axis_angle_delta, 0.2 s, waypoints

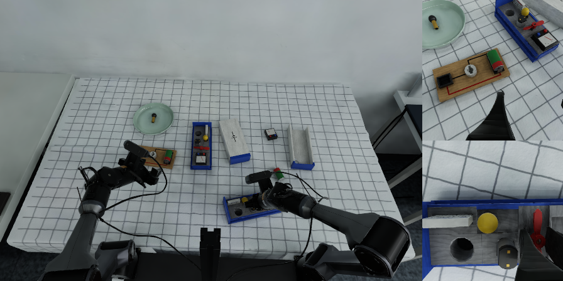R 201 -147 51, 28 6 -96, 27 -96 2, 21. L 265 235 155, 59 -34 -73, -47 -88 2, 64. Camera -133 21 928, 55 2 -83, 5 -100 1

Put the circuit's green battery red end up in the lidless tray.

right position: 0.0 0.1 0.4; rotation: 0.69 -0.57 0.45 0.5; gripper: 2.0
left position: 3.9 -0.3 -1.4; rotation: 0.31 0.64 0.70 10.9; gripper: 5.2
